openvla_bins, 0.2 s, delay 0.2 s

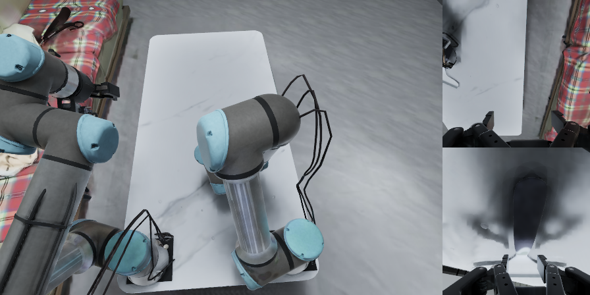R 67 -46 1119, 40 -22 89, -86 -43 28, 48. L -346 -141 711, -2 1 100, -100 7 -2, 88. Camera 961, -1 -52 -85

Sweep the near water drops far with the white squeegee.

128 129 129 128 128 128 132 128 128 128 128 128 128 255
